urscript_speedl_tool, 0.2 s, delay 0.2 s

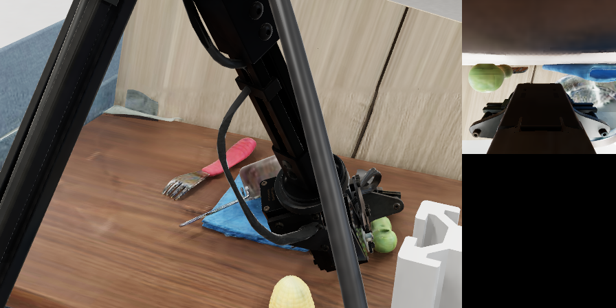R 106 341 582, 16 26 95, -99 -1 17, 20. Camera 377, 0 47 88, 100 0 0

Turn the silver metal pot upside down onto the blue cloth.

speedl(in_tool([-0.030, -0.025, -0.028, 0.08, 0.16, -0.02]), a=5)
rq_move(155)
